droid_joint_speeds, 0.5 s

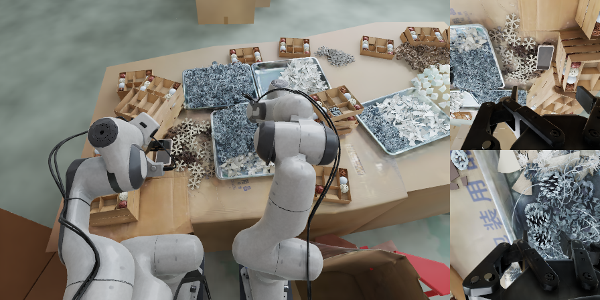R joints -13 33 6 -106 -6 137 9, 632 -242 61, -3 1 -100, 23 97 0, 50. L joints 3 -63 9 -161 3 125 5, 342 234 388, 46 -1 -89, -3 100 -3, 88. Camera -154 -38 1142, 54 2 -84, 0 -100 -2

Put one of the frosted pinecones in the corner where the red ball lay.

[0.01, 0.00, 0.00, -0.01, -0.01, 0.02, 0.01, 0.43, 0.00, 0.00, 0.00, 0.00, 0.00, 0.00, 0.00, 0.00]
